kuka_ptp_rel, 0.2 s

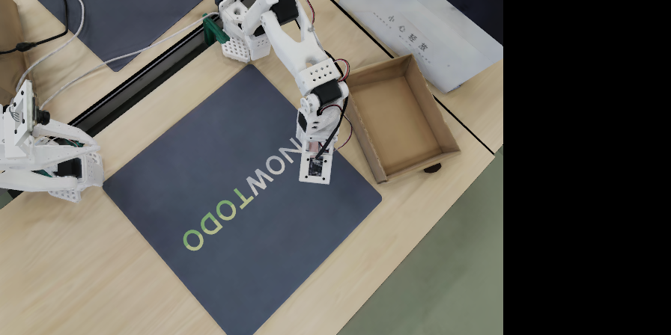R joints 17 19 -13 69 60, 260 -70 75, 23 -5 -97, -74 -66 -14, 16. Camera 267 -285 617, -11 17 -98, 67 74 6

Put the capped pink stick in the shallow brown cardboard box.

PTP_REL {A1 -3.20, A2 -0.56, A3 -0.37, A4 0.55, A5 0.19}
GRIP(0.0)
